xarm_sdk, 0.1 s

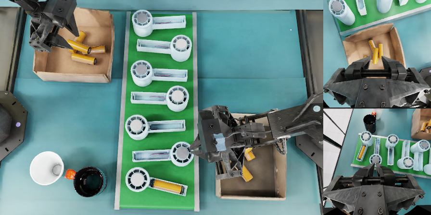R -69 -89 126, -11 63 -77, 99 17 0, 0. L 234 244 83, -11 -39 -91, -96 27 0, 38. Camera -156 -17 781, 27 1 -96, 2 -100 -1
right.set_servo_cartesian([-68.9, -89.3, 125.7, -179.8, -40.0, 99.7])
right.set_gripper_position(0)
left.set_servo_cartesian([234.2, 244.0, 82.7, 179.8, -23.9, -105.3])
left.set_gripper_position(489)

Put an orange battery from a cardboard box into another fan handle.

right.set_servo_cartesian([-68.9, -89.2, 126.0, -179.9, -39.9, 99.8])
left.set_servo_cartesian([237.5, 237.9, 65.9, 179.5, -25.3, -110.2])
left.set_gripper_position(494)
